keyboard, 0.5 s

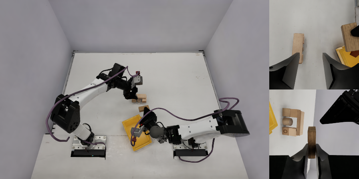R 65 807 322, -58 26 77, -9 -96 26, 15. L 8 795 425, 82 57 -3, 2 -9 -100, 49. Camera 963, 0 87 50, 100 0 0

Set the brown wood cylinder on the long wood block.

R> a10 f3 w13 i1 l1 x15 L> a8 r35 s35 k4 q4 j3
